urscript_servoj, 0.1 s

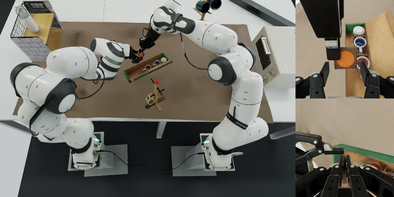R joints 13 34 21 -82 31 113 -11, 540 71 146, -33 57 -76, 37 -66 -66, 8. L joints 0 -2 -36 -136 -83 159 102, 512 85 132, 35 -62 -70, -87 -49 0, 58. Camera -203 21 1079, 40 0 -92, 1 -100 0
servoj([0.2261, 0.5916, 0.3591, -1.4347, 0.5420, 1.9646, -0.1999]) # right
rq_move(232) # right
servoj([0.0037, -0.0382, -0.6298, -2.3662, -1.4446, 2.7712, 1.7781]) # left
rq_move(85) # left

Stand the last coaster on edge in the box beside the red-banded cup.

servoj([0.2204, 0.5867, 0.3574, -1.4207, 0.5395, 1.9435, -0.1954]) # right
rq_move(255) # right
servoj([0.0075, -0.1848, -0.6094, -2.4519, -1.4130, 2.7124, 1.7422]) # left
rq_move(87) # left
